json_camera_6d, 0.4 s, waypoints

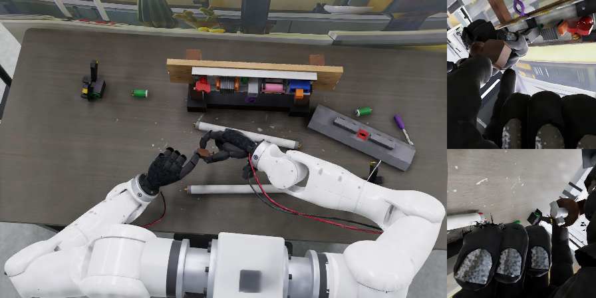R -51 11 1147, -93 37 -1, 30 74 -60, 25, tips 4 -137 203, 5 -168 194, 2 -128 109, 15 -127 98, 24 -125 89. L -76 24 1131, 85 -17 50, 25 -70 -67, 17, tips -10 147 188, -4 165 183, -18 123 105, -6 123 92, 0 126 80. Camera 1253, 1 -34 -94
{"right": {"position": [-0.051, 0.011, 1.147], "rotation": [0.213, 0.560, 0.801, 0.301, 0.742, -0.599], "gripper": 0.025, "thumb": [0.004, -0.137, 0.203], "index": [0.005, -0.168, 0.194], "middle": [0.002, -0.128, 0.109], "ring": [0.015, -0.127, 0.098], "little": [0.024, -0.125, 0.089]}, "left": {"position": [-0.076, 0.024, 1.131], "rotation": [-0.466, -0.689, 0.555, 0.248, -0.704, -0.666], "gripper": 0.017, "thumb": [-0.010, 0.147, 0.188], "index": [-0.004, 0.165, 0.183], "middle": [-0.018, 0.123, 0.105], "ring": [-0.006, 0.123, 0.092], "little": [0.000, 0.126, 0.080]}}

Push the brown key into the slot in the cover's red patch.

{"right": {"position": [-0.051, 0.011, 1.147], "rotation": [0.213, 0.560, 0.801, 0.300, 0.742, -0.599], "gripper": 0.000, "thumb": [0.004, -0.137, 0.203], "index": [0.005, -0.168, 0.194], "middle": [0.002, -0.128, 0.109], "ring": [0.015, -0.127, 0.098], "little": [0.024, -0.125, 0.089]}, "left": {"position": [-0.066, 0.016, 1.142], "rotation": [-0.479, -0.703, 0.525, 0.251, -0.683, -0.686], "gripper": 0.019, "thumb": [-0.009, 0.147, 0.188], "index": [-0.003, 0.164, 0.183], "middle": [-0.018, 0.123, 0.105], "ring": [-0.006, 0.123, 0.093], "little": [0.000, 0.126, 0.080]}}
